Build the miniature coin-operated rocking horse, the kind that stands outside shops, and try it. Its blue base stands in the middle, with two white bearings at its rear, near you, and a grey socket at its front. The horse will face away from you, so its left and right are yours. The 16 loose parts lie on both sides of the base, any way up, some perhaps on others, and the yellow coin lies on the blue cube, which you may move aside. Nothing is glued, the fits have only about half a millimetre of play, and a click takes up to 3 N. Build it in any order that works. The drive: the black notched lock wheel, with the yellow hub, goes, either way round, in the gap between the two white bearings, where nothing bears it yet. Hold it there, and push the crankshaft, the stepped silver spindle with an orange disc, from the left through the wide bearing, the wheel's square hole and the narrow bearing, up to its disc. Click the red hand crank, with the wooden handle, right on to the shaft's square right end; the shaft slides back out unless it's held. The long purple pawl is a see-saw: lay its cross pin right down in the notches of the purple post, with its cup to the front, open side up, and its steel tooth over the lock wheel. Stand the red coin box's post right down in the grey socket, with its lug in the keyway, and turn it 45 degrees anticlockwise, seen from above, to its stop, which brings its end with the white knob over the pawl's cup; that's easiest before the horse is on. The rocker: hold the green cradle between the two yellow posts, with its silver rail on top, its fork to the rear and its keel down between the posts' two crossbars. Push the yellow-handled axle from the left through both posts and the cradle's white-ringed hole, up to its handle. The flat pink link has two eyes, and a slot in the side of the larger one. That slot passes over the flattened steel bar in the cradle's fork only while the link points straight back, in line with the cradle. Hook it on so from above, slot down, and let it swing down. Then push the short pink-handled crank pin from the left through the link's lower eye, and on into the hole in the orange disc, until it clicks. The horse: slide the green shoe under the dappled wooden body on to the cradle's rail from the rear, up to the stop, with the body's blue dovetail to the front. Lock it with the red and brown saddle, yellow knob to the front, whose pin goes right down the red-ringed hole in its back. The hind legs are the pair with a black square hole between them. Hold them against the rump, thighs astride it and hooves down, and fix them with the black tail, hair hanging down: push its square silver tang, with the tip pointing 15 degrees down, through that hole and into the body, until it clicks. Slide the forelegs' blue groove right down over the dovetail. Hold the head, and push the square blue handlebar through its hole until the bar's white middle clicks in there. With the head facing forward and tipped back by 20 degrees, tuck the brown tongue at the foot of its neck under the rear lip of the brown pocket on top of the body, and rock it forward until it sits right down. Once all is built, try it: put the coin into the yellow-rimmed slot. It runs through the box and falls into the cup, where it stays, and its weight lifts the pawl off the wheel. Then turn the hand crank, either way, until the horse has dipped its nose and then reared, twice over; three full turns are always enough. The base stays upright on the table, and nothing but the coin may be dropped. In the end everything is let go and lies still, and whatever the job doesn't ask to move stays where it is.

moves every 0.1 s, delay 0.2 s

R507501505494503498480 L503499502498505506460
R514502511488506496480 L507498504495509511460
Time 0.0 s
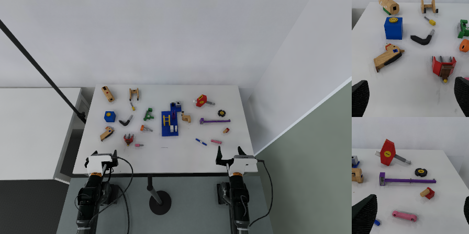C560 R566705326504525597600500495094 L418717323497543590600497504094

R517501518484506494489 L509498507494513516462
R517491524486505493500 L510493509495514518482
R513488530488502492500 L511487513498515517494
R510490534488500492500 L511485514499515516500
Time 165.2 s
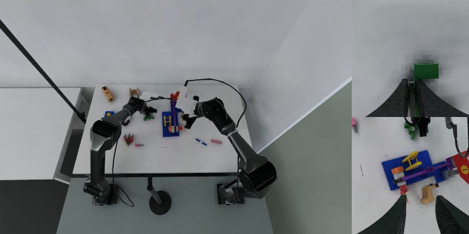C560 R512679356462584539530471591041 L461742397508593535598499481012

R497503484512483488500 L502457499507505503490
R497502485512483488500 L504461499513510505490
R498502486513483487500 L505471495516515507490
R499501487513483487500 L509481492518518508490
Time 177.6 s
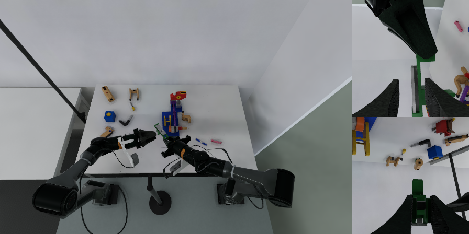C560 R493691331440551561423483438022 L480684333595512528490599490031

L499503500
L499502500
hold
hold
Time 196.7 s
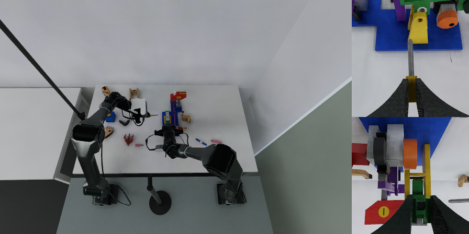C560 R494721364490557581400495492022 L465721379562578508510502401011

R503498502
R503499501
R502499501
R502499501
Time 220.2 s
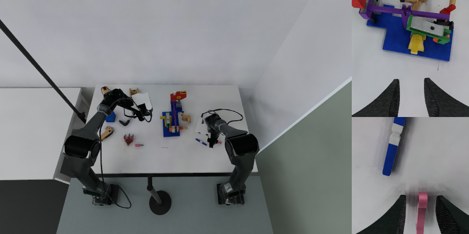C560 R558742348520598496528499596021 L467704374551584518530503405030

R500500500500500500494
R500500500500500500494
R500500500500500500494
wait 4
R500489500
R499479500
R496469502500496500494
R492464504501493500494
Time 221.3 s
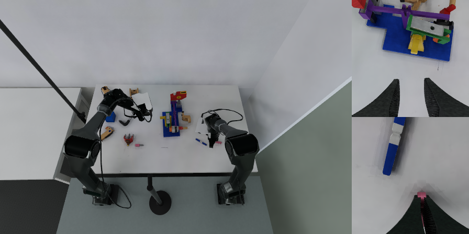C560 R558741348521598495528499596008 L467704374551584518530503405030

R485471506500486499494
R480479507500481499494
R477485508500478498494
R476487509501476498494
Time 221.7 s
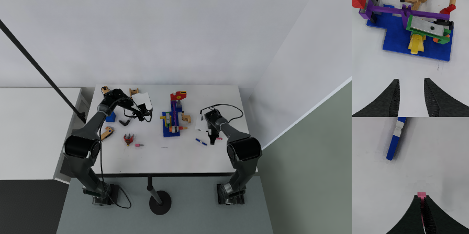C560 R556732350522598498517498599008 L467704374551584518530503405030

R476487510502476497494
R477488509502476497494
R476489509501476496494
R476490508501475496494
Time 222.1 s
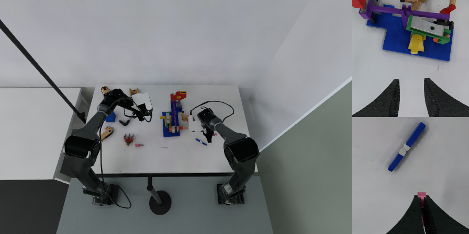C560 R548729353523597505491497600008 L467704374551584518530503405030

R475490508501475496494
R474490507501475496494
R473490507502475496494
R472490506502476495494
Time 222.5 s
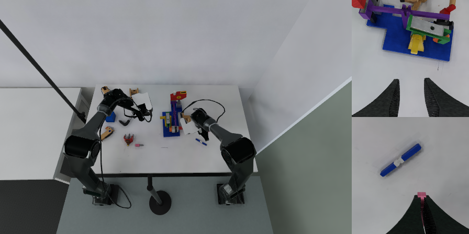C560 R540727355524596512465497594008 L467704374551584518530503405030

R472490506502476495494
R471489505502476495494
R471489504503475495494
R471489503503475495494
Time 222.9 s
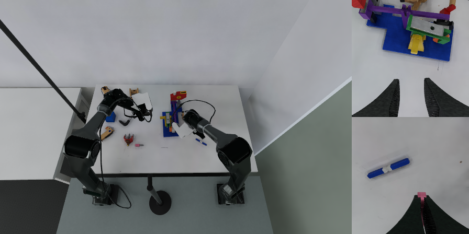C560 R532725356523595519442498581008 L467704374551584518530503405030

R470489503503475495494
R469488503503475495494
R468487502504475495494
R468487501504475495494
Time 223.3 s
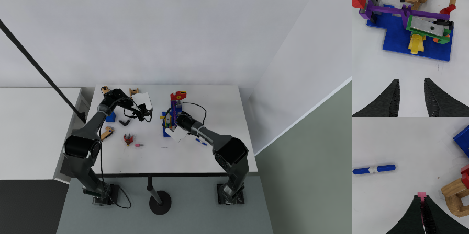C560 R523724356522594526423500564008 L467704374551584518530503405030

R468487499505475495494
R467487499505475495494
R466487498505475495494
R465486498505475496494
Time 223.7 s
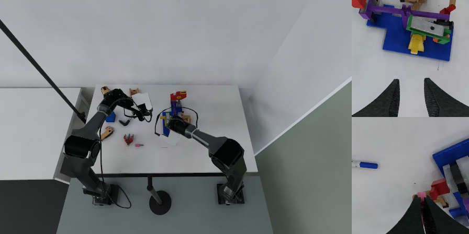C560 R513722355519592533409504542008 L467704374551584518530503405030

R466487497506476496494
R468487497506478496494
R474488499505482497494
R476491501505484498494
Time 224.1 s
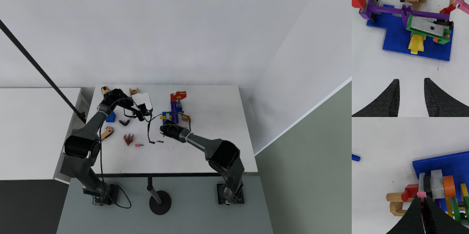C560 R504721353515591539402508519008 L467704374551584518530503405030

R479492502505486499494
R481493502505487499494
R482493503505489500494
R484492504505491501494
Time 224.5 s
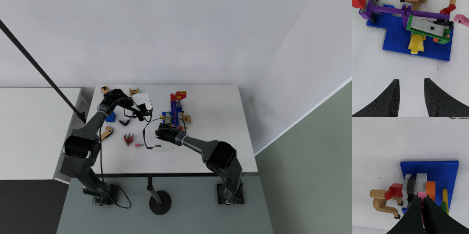C560 R500721352514590541401512506008 L467704374551584518530503405030

R487494505505493501494
R490496506504494502494
R492497507504495502494
R493497506504496501494
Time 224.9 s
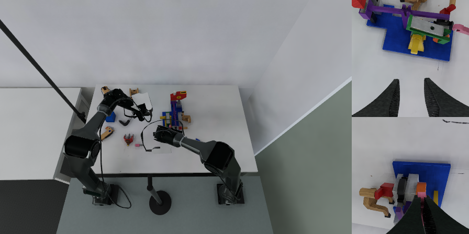C560 R497722352512590543401513501008 L467704374551584518530503405030

R495496506504497501494
R496494505503497501494
R496492504503497502494
R496492504503497502494
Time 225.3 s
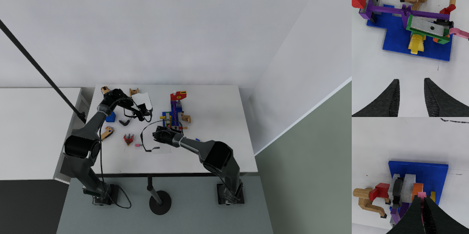C560 R496723353511589544401513499008 L467704374551584518530503405030

R496492504503497502494
R496492504503498501494
R498493503
R498494501
R498495500
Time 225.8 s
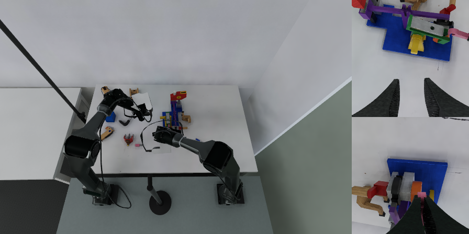C560 R496723353510589545401513498008 L467704374551584518530503405030

R498497500
R498499500
hold
hold
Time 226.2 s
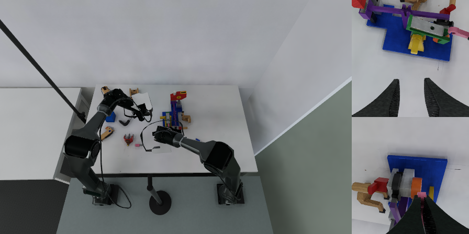C560 R496722354509588546401512498008 L467704374551584518530503405030

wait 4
R500503501
R500505502500499500494
R501508503
R502510503
R503510502
R505509502
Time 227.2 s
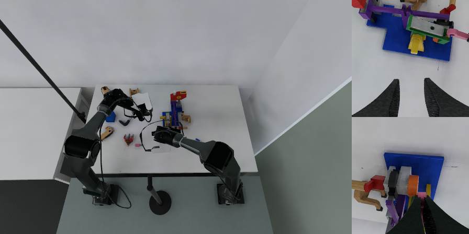C560 R494722354508588547401511496008 L467704374551584518530503405030

R505507501
R505506501
R505506501
R505506501
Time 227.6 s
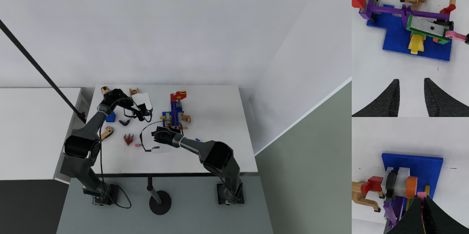C560 R495723354508588547401511496008 L467704374551584518530503405030

R505505501
R503503500
hold
hold
hold
